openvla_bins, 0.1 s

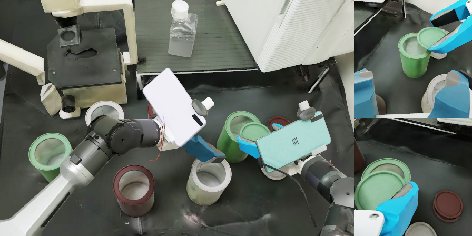R 208 44 842, -35 -35 87, 91 -33 23, 83. L 66 38 803, 64 1 77, 46 79 -40, 94. Camera 923, 7 -48 -88

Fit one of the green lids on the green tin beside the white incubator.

128 128 128 128 129 128 207 128 128 128 128 128 128 255
